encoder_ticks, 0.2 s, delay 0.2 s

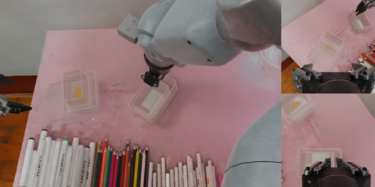R joints 22 79 -107 64 95 -25 -8, 524 -17 46, 12 23 -97, 87 -50 -1, 14. L joints -11 -22 76 -91 -65 27 22, 444 284 140, 22 -41 -89, -71 -69 14, 100. Camera 145 -205 871, 37 25 -89, 10 -97 -23
2296,2952,827,2772,3129,1758,1953,14,1923,1800,2914,1016,1310,2352,2300,100

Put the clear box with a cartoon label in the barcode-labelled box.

2323,2939,830,2806,3136,1748,1960,15,1923,1800,2914,1016,1310,2352,2300,100
